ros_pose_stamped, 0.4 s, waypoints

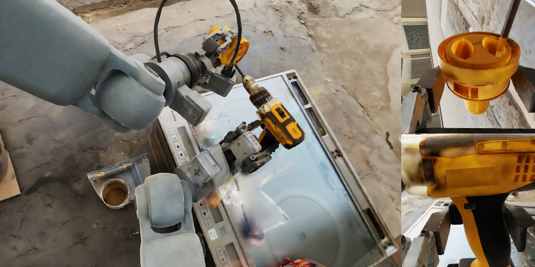R 512 -329 337, 76 -64 -10, -64 -77 2, 53. L 636 -174 405, 84 -43 -34, -32 12 -94, 62. Camera 213 -130 863, 41 -8 -91, 27 -94 20
right_pose: {position: {x: 0.5121, y: -0.3292, z: 0.3372}, orientation: {x: 0.699, y: -0.247, z: 0.628, w: 0.236}}
right_gripper: {position: 0.0533}
left_pose: {position: {x: 0.6357, y: -0.1743, z: 0.4048}, orientation: {x: -0.442, y: 0.688, z: -0.497, w: 0.291}}
left_gripper: {position: 0.0621}

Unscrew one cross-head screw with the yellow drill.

right_pose: {position: {x: 0.5133, y: -0.3271, z: 0.3372}, orientation: {x: 0.700, y: -0.246, z: 0.629, w: 0.232}}
right_gripper: {position: 0.0555}
left_pose: {position: {x: 0.6301, y: -0.1811, z: 0.4021}, orientation: {x: -0.435, y: 0.693, z: -0.502, w: 0.281}}
left_gripper: {position: 0.0209}
